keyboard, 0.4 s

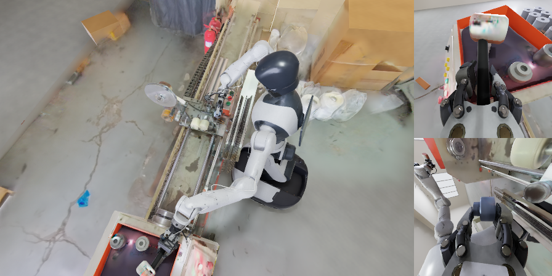R 79 1271 807, -25 48 -84, 14 88 45, 46. L -214 1100 -80, -49 32 -81, -85 1 52, 26. Camera 1655, 0 90 43, 100 0 0

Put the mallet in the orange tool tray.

R> a46 f1 s56 k9 j2 x46 L> a15 f32 s27 x26
